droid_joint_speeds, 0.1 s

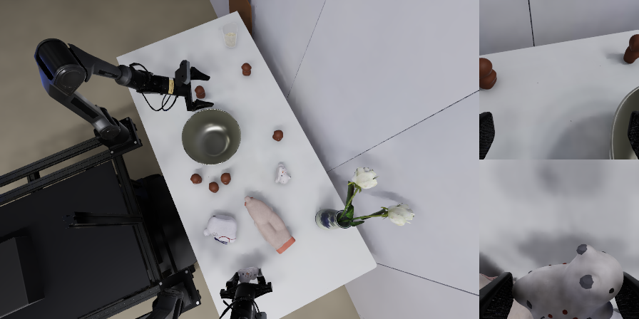R joints -34 89 -28 49 39 25, 233 -339 61, 32 34 -89, -94 22 -25, 74. L joints 14 93 -24 44 -44 -22, 361 289 142, 85 -26 -45, -29 -96 2, 98. Camera 279 -163 953, 10 21 -97, 91 -41 0

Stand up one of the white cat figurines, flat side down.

[0.42, -0.34, 0.19, 0.13, -0.66, -0.11, 0.66, -0.68, 0.13, -0.35, -0.72, 0.50, 0.12, 0.00]
